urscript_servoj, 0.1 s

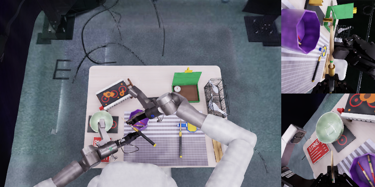R joints 59 38 -85 -92 92 49 7, 343 31 149, -14 68 -72, 64 -50 -59, 5. L joints 12 42 42 -116 -113 11 10, 284 -21 141, 46 -82 -35, 25 -26 93, 11. Camera 74 -17 1281, 35 -1 -94, -1 -100 1
servoj([1.0217, 0.6624, -1.4786, -1.6130, 1.6134, 0.8526, 0.1269]) # right
rq_move(237) # right
servoj([0.2112, 0.7292, 0.7288, -2.0318, -1.9662, 0.1899, 0.1720]) # left
rq_move(216) # left

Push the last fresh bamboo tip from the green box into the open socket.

servoj([1.0187, 0.6843, -1.4829, -1.6326, 1.6124, 0.8482, 0.1279]) # right
rq_move(255) # right
rq_move(255) # left
